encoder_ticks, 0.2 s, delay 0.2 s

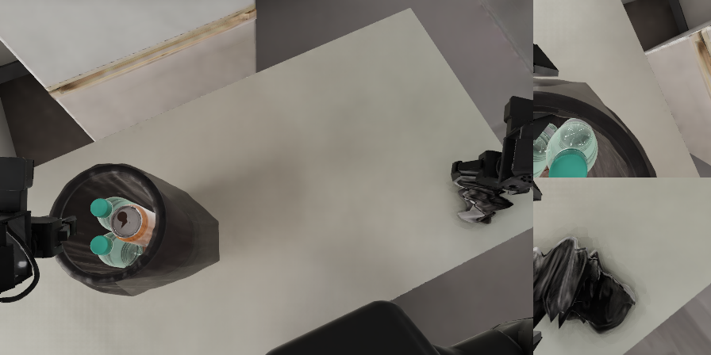R joints 90 -78 -62 -111 -144 35 -52, 235 -468 67, 0 0 -100, -59 -81 0, 106. L joints 51 106 51 -112 115 57 20, 431 316 215, 34 -16 -93, -41 -91 1, 29. Camera 157 42 1050, 25 -10 -96, -37 -93 0
3075,1164,1340,783,411,2449,1459,106,2631,3258,2626,775,3351,2702,2272,29

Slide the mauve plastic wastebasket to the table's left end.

3075,1164,1340,783,411,2449,1459,106,2616,3221,2626,789,3294,2733,2229,0
